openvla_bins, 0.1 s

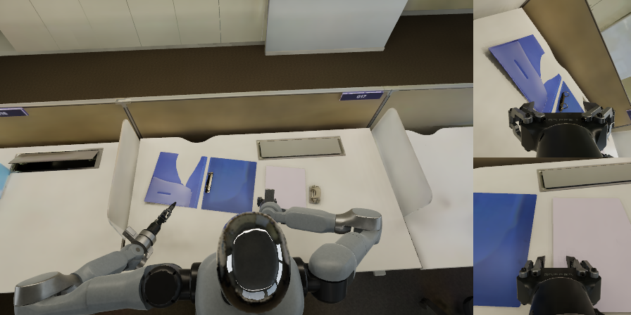R 150 209 1420, 6 -6 100, 100 7 -5, 44. L -308 232 1303, 34 -53 78, 56 -55 -62, 101. Camera 1344, 0 -52 -85

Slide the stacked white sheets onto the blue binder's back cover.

127 133 132 127 128 128 99 128 128 128 128 128 128 255
